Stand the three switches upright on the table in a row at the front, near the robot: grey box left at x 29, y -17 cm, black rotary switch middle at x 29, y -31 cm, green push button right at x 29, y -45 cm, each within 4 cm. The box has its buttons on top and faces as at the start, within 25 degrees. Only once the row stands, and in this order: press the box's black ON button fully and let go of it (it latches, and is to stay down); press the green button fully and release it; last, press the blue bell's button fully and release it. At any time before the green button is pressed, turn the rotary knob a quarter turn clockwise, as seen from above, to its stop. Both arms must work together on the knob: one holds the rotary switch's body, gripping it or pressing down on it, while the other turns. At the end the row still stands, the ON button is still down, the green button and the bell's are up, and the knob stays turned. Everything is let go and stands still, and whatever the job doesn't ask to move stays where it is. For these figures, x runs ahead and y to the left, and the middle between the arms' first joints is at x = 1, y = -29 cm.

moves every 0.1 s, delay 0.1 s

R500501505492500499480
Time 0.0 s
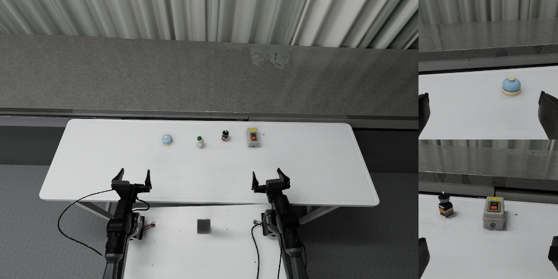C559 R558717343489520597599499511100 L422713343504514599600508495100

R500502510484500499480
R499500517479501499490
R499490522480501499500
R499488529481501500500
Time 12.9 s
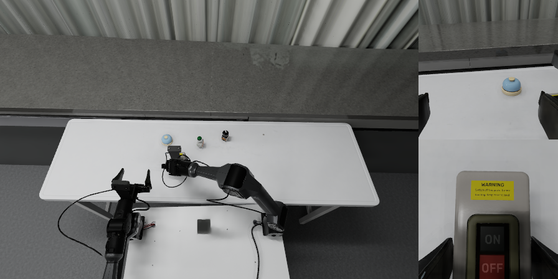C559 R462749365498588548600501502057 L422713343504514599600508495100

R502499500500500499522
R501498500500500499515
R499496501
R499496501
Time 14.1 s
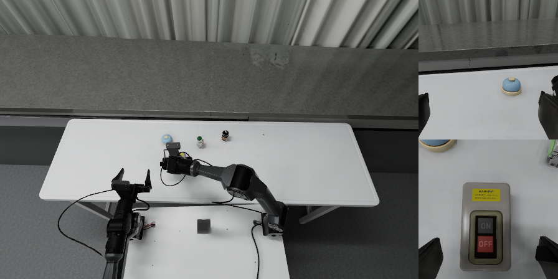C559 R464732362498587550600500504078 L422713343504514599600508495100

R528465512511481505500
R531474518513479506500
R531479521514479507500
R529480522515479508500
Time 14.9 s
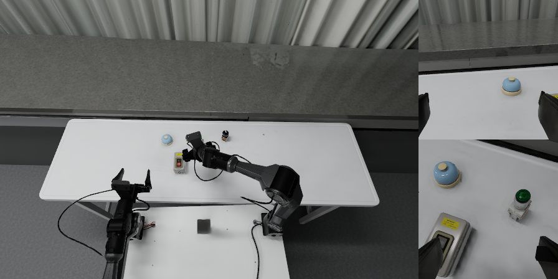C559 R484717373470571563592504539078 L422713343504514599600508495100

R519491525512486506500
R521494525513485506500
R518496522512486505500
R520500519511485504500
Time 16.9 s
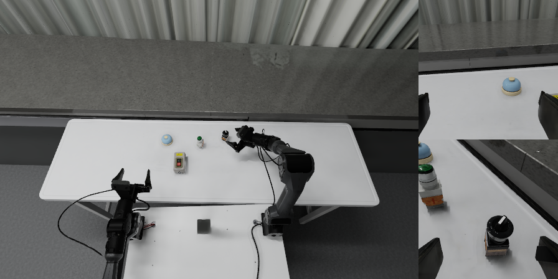C559 R526733397429546553557492582078 L422713343504514599600508495100

R501495508500498513500
R500495508500499513500
R500494508500499513500
R500494508500499513500
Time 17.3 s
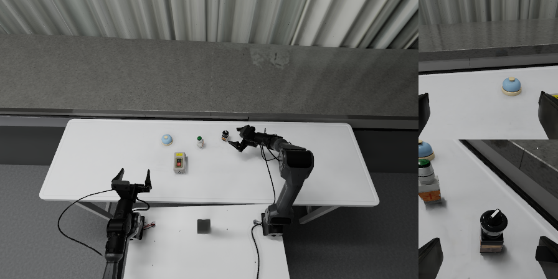C559 R528735398426545551554494584078 L422713343504514599600508495100

R499492507501500513500
R497490505501501512500
R495489504500501512500
R495489504500502512500
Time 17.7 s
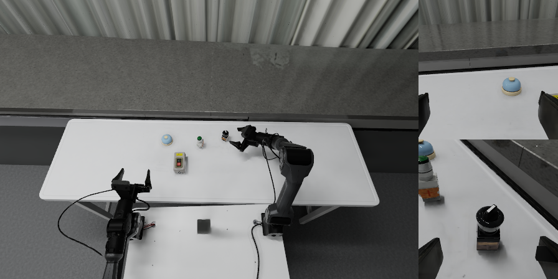C559 R529736399425544550553493585078 L422713343504514599600508495100

R495489504500502512500
R495489504500502512500
R496489504500502510500
R497491504500502508500
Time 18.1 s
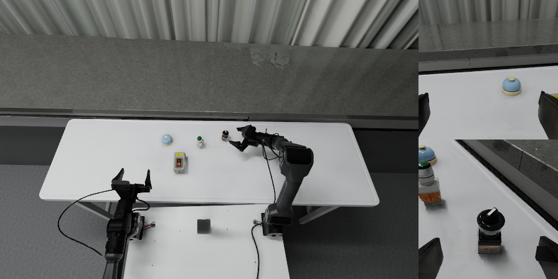C559 R528735399423539550553497584078 L422713343504514599600508495100

R498493502500501505500
R499496501500501503500
R499498500
hold
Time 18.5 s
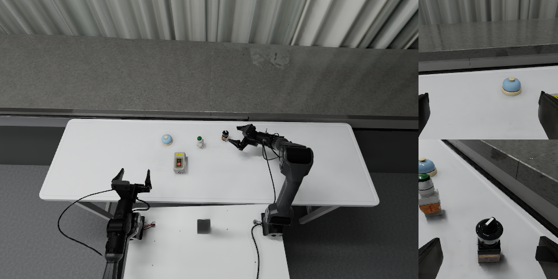C559 R528733400422536551555499584078 L422713343504514599600508495100

hold
hold
hold
R493513504500499500480
R487524508500499500480
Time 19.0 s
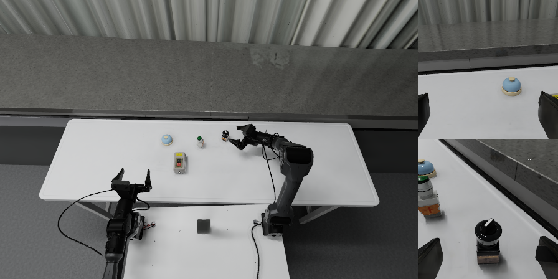C559 R528734400422536552555500583068 L422713343504514599600508495100

R484529511500499500490
R486519508
R489514508
R489512507503499498500
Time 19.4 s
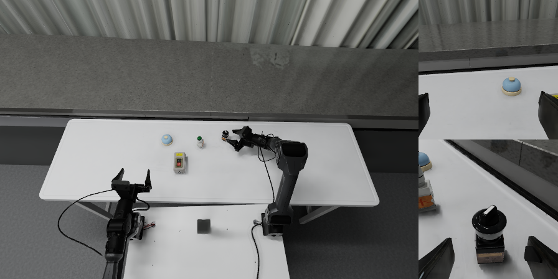C559 R524743403422536551555502583058 L422713343504514599600508495100

R490513507503499498500
R490512506503498498500
R492509505502498498500
R493507504502498498500
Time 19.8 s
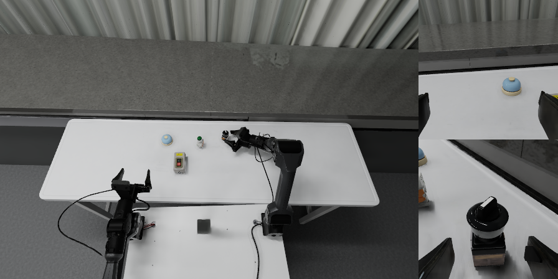C559 R522748405422536551556502583058 L422713343504514599600508495100

R493505503502498499500
R493506503503498498500
R493505503503498498500
R493503502503498498500
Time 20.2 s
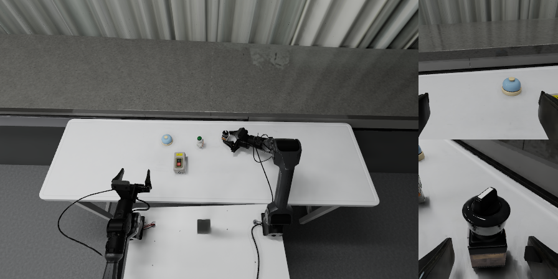C559 R520750406422536551556502583058 L422713343504514599600508495100

R495500502503498499500
R496498501503498499500
R496497500503498499500
R496496500503498499500
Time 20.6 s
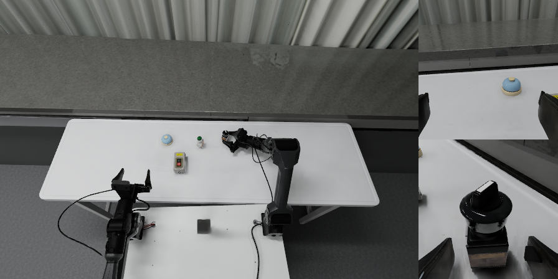C559 R520751406423536552556502583058 L422713343504514599600508495100

R496496500503497499500
R496496500502498499500
R497497499
R498498498
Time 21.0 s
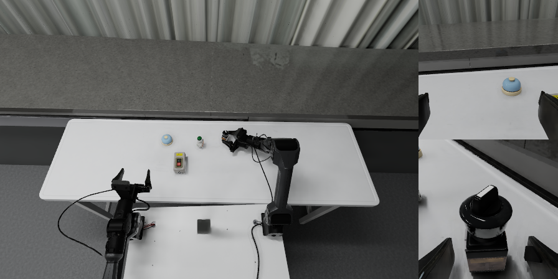C559 R519751406422536552555500583058 L422713343504514599600508495100

R500498499
hold
hold
hold
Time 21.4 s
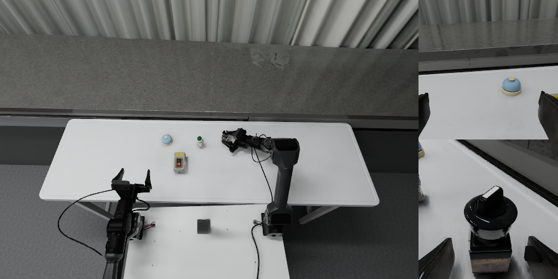C559 R519751406422536551555500584058 L422713343504514599600508495100

hold
hold
hold
hold
R500501500500500500460 L500500500500500500460
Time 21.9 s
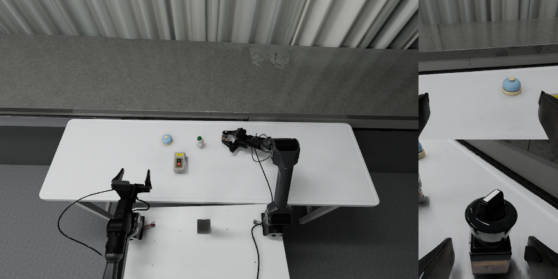C559 R519750406422536551554499584058 L422713343504514599600508495100

R500501500500500500460 L500500500500500500460
R500501500500500500471 L500500500500500500460
R500501500500500500483 L500500500500500500465
R500501500500500500483 L500500500500500500478
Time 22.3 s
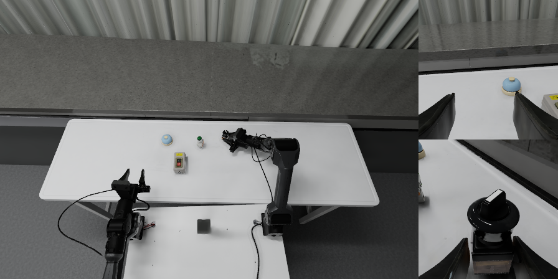C559 R519750406422536551554499584032 L422713343504514599600508495038

R500500500500500500483 L500500500500500500492
hold
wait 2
R496487494500499500490 L505501502493502497500
R493474488499498500490 L511501504487504493500
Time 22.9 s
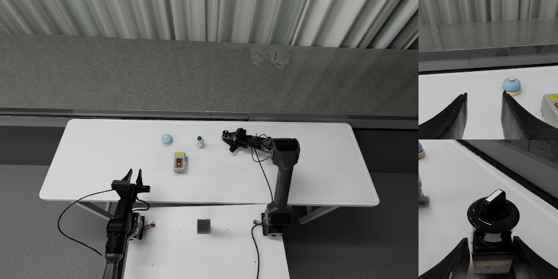C559 R519750406422536551554499584032 L422714343504516599600508495031

R494474488 L511499503488504493500
R488484479499497501490 L512493504490504492500
R483497470498495500490 L512493504489503492500
R478502463498494500490 L514493505488503491500
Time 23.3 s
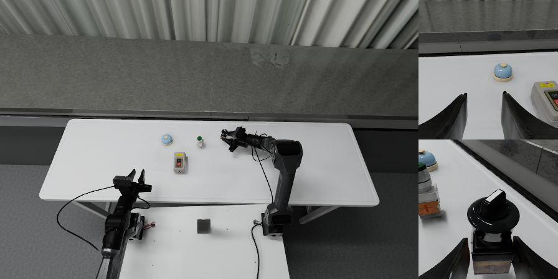C559 R515743399420536547550499586032 L425716344509531595599501490031

R482500472500495501490 L511493504491503493500
R483498472500496501490 L512494504490502493500
R481498469500495502490 L514494505489502493500
R478499465500495502490 L516494506487502492500
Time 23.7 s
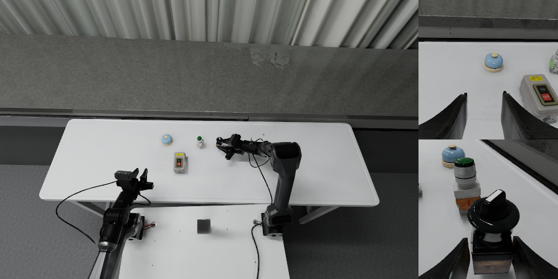C559 R509744389417538541544499590032 L428716345514542590599494487031

R482499472500496502490 L514494505490502493500
R482499472500495502490 L515494505490501494500
R481499469500495502490 L516495505488500495500
R478500464500494502490 L517495506486500495500
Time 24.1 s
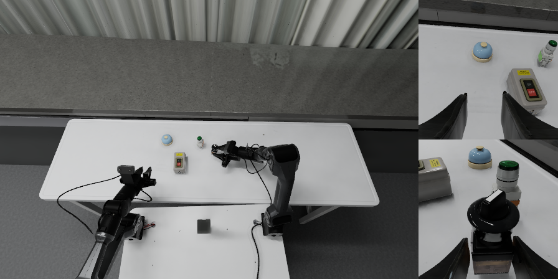C559 R503744379415537536539499592032 L433716346520552583598485486031

R482500471500495502490 L513495505490498497500
R485509475500496502490 L518496507487496497500
R486518477499496502490 L523497510482494498500
R490523484 L528497515480490499500
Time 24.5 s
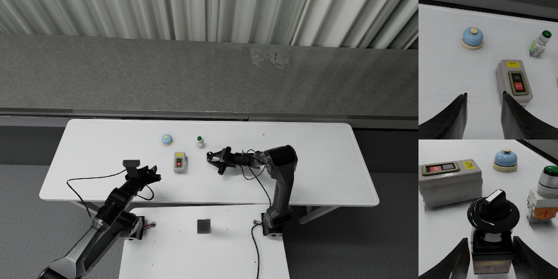C559 R497745370412536532533498594032 L439716348520565573597480491031

R495525490 L531498516480487500500
R498517495 L533500516482485502500
R500510496 L533501516484484503500
R500505496 L525500513488486504500
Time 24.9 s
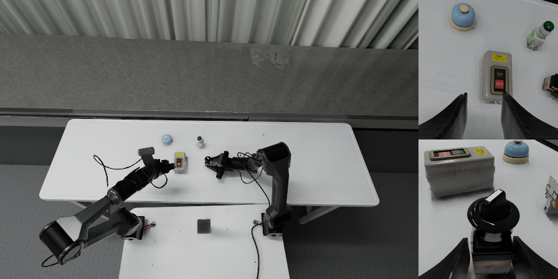C559 R496750368412536530532498595032 L453718354513580558597478509031

R499505496 L524501511489488503500
R499505496 L525504510488488503500
R500505496 L523504508488489503500
R500503496 L524506507485490500500
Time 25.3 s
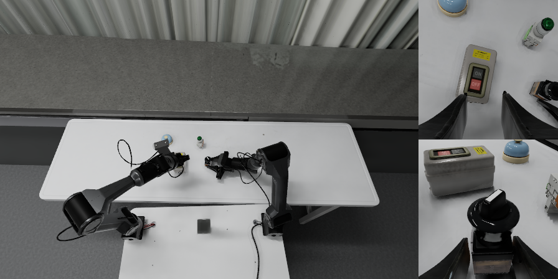C559 R496751368412536530532499595032 L465721359506587548596481522031

R500502497 L525507507484491499500
R500502497 L521504504486494498500
R500502498 L521504505484495498500
R500502498 L522504506481495496500
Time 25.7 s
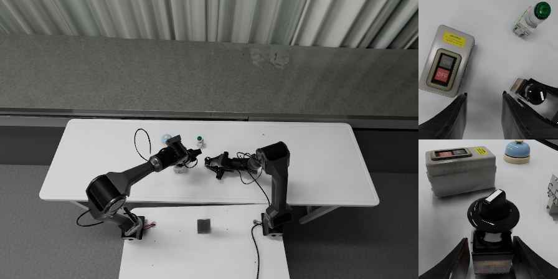C559 R496751367411535530532499595032 L476727362508594534592481533031

R500502498 L514499502485496498500
R501502499 L513497499485497497500
R501502499 L513495498485497497500
R501502499 L514494498485497497500
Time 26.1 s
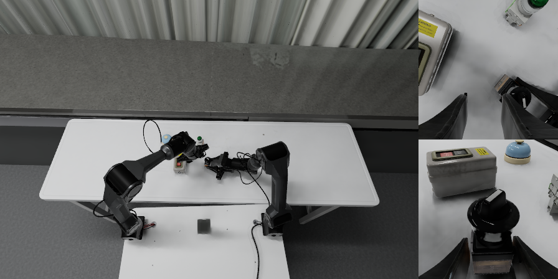C559 R495751367411535530531500595032 L484732366511598518589482541031

R501502499 L507491494489498498500
R501502500 L504488492490499498500
L504486492491499498500
L504485493491500498500
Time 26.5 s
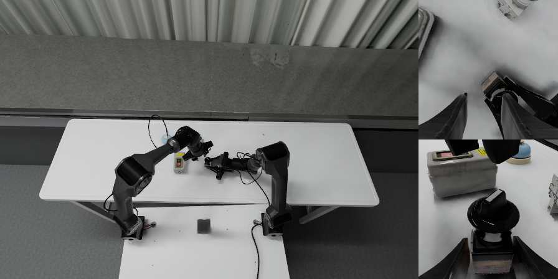C559 R495751367411535530531500595032 L489735368514599509587484546031

L503484491492500498500
L502483490492500498500
L502482490492500498500
L502481490492500499500
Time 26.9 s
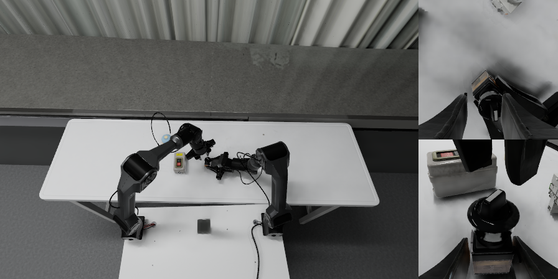C559 R495751367411535530531500595032 L492737370516599503586484548031

L502481490493500499500
L500480488494501499500
L497478487495501499500
L495476487496501499500
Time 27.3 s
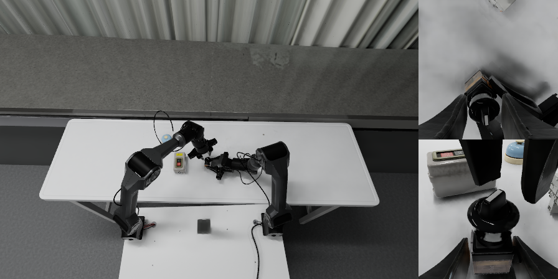C559 R495751367411535530531500595032 L494738370517599500586486549031

L495475487497501499500
L495476487497502499500
L495476487497502499500
L495478488
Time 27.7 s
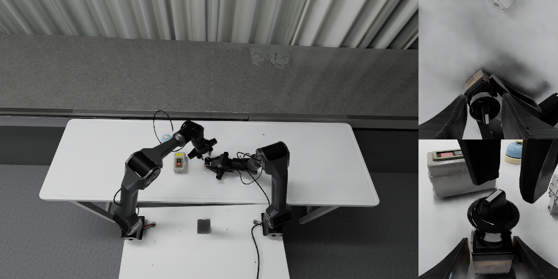C559 R495751367411535530531500595032 L494737369517599498585486550031

L496483491
L497491493
L498497496
L499500498
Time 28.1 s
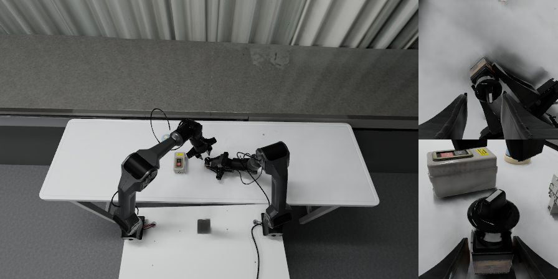C559 R495751367411535530531500595032 L493732367518598497586486549031

hold
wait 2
L504505499500499501495
L508509498500499500495
L510511498500498500500
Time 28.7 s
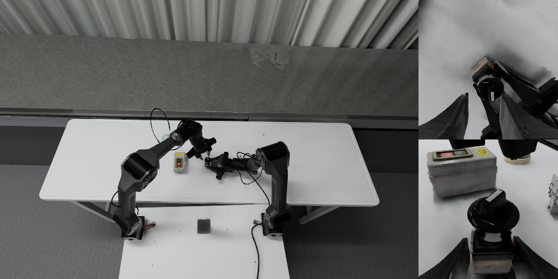C559 R496751367411535530531500595032 L493732367518598497586486549027

L510512498
L509514498
L507515499
L506516500
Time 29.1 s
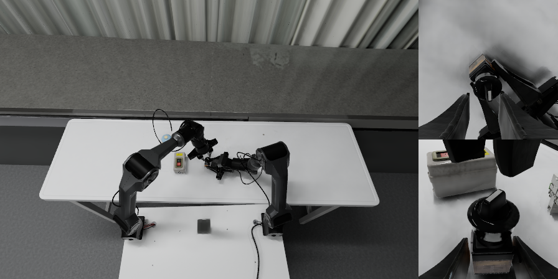C559 R496751367411535530531500595032 L495734367518598497586486550027

L505517499
L505516498
L504514498
L503511498
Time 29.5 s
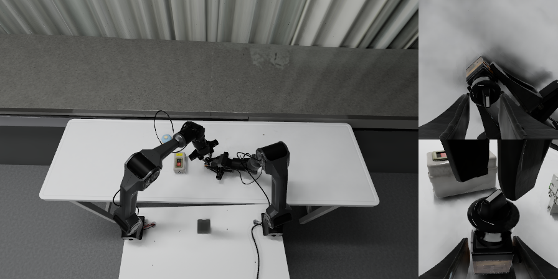C559 R496751367411535530531500595032 L496737367518598497586486550027

L503509499
L503508498
L503508498
L503508499
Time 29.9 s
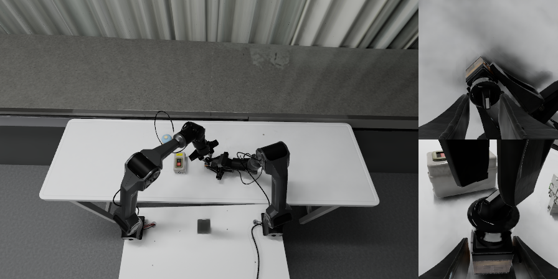C559 R496751367411535530531500595032 L496737367518598497586486550027

L502507499
L501504499
hold
hold
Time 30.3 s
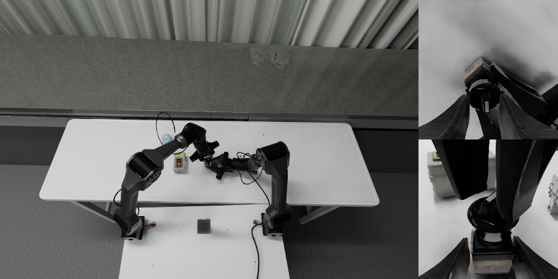C559 R496751367411535529531500595032 L496739366517598497585487550027

hold
L499500500500500500480
L499500500500500500480
L500500500500500500492
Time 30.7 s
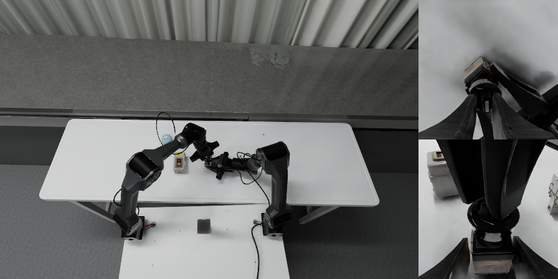C559 R495751367411535529531500595032 L496739366517598497585487551007

hold
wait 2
L499500500504523500500
L499500500509546500500
L500500500513565500500
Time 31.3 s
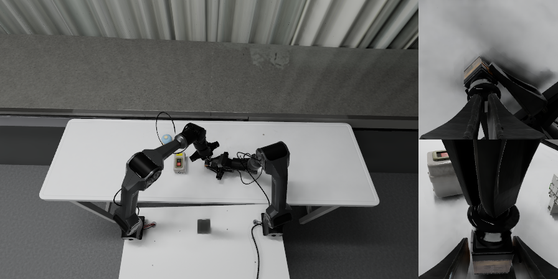C559 R495751367411535529531500595032 L496739366518598497593484534007

L501499501515572499500
L500499501515573499500
L500499501515574499500
L500499501515574499500
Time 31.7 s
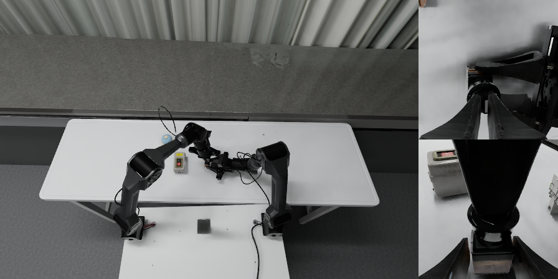C559 R495751367411535529531499595032 L496739367518598497588482456007

L500499501515574500500
L500499501511550500500
L500500501506527500500
L500500501503510501500
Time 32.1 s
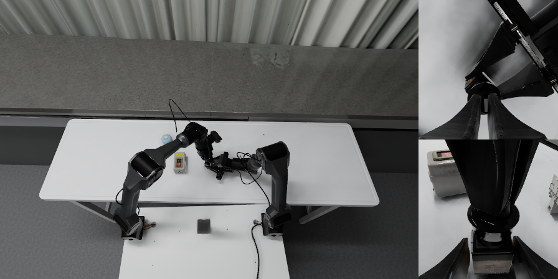C559 R495751367411535529531500595032 L497739367518598497549488414007

L499500500502508501500
L499500500501507501500
R500500499500500499539 L499500500501507501540
R500500499500500499539 L499500500501506501540
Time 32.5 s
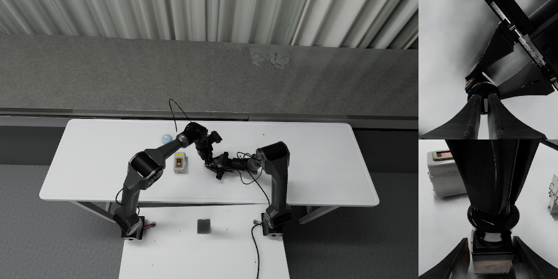C559 R496752367412537529532500595042 L496739367518598497544489411020

R498496499501500501528 L500499501501501500539
R494486500503499506508 L501497501500498500520
R494486500503499506500 L501497501500497499507
R494487501503499505500 L501497501
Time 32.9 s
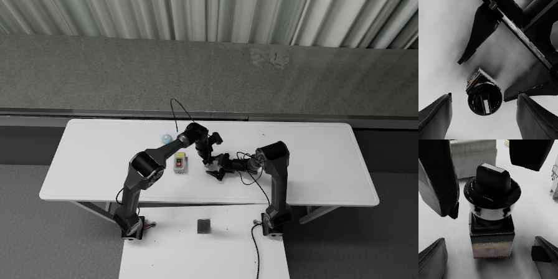C559 R497754367413539529532501595069 L497739367517598497540490409059

R496490501503500504500
R497493500502500502500
R506481497 L497482501502497498500
R515469494 L493466502504496496500
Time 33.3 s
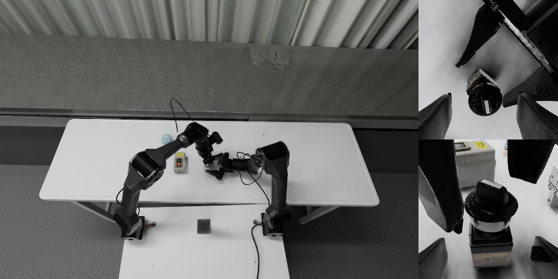C559 R496750367412536531533500594069 L497739367517598497542490410059

R526468492500503499500 L491469506506491495500
R534475492498507498500 L488479511508486494500
R530485494497507497500 L489492511506486496500
R534494496496512497500 L490499516508484495500
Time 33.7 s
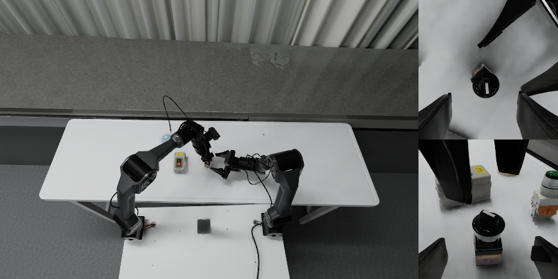C559 R505738365413534535537498593069 L494730367522597505551493415059

R539500496496517497500 L490500519509482494500
R531504498496515498500 L492500517508486494500
R534504500497517498500 L493500519509485494500
R539503502497519497500 L492500521510482493500
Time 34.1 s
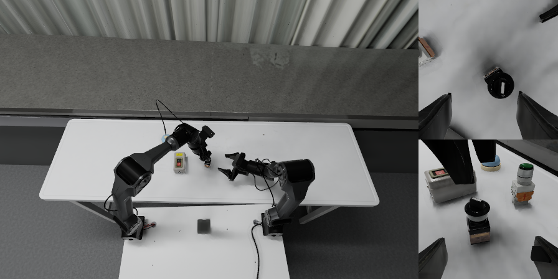C559 R515736363419535547550500586069 L491731370524596514564495423059

R532504502497515497500 L494499518509486494500
R534505503496516497500 L493499520510485494500
R539504505495519497500 L492499522511483494500
R532505504495516498500 L494499520510486494500
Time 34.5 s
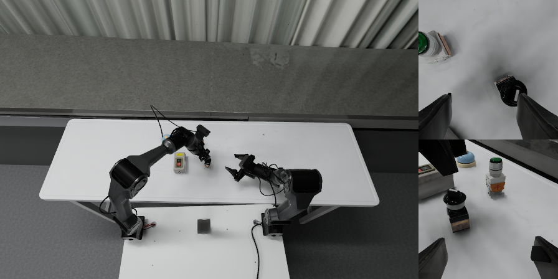C559 R526734363429537561565499576069 L489732373525593526577497436059

R535506505495517499500 L494498521510484493500
R540506507494520499500 L493498522512483493500
R546506508494523499500 L492498525513479492500
R547506509493525499500 L492498526514479492500
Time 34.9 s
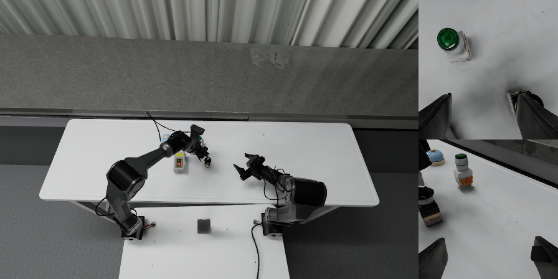C559 R537733364443538573578498562069 L485733378522590538588498453059

R548506510493525499500 L494497524514480491500
R548505512493526500500 L496496522514482491500
R549505514493526501500 L501495517511490493500
R550505515493526501500 L504494512508497495500
